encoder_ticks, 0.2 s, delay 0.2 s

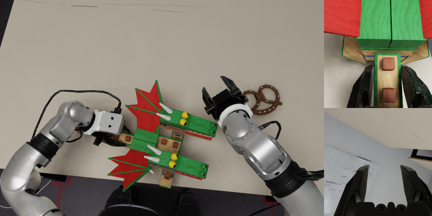R joints -111 -79 68 -10 -78 -57 15, 362 -121 281, 78 29 -55, -53 77 -34, 40. L joints -65 65 -59 8 -38 10 -73, 265 85 84, -15 -69 -71, -98 18 3, 31. Camera 99 -30 919, 30 3 -95, 9 -100 0
780,1151,2822,1934,1158,1397,2218,40,1306,2792,1374,2137,1618,2159,1219,31

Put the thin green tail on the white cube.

780,1151,2822,1934,1158,1397,2218,40,1322,2787,1355,2145,1639,2153,1232,0
